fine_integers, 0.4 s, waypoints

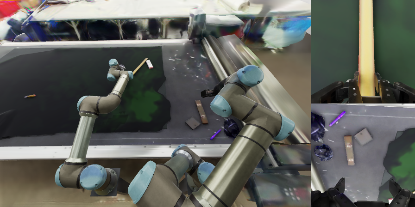R 374 -356 423, 48 2 -88, -2 100 1, 88. L 960 314 27, 24 -12 -96, -44 -90 0, 33. Camera -109 -38 974, 62 1 -78, -1 -100 -2
37361,-35560,42282,-225,26420,258,8759,96038,31422,2653,29760,-6885,4099,3299

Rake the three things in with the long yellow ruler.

37361,-35560,42285,-225,26419,257,8760,95426,30229,3053,28813,-9279,4091,0
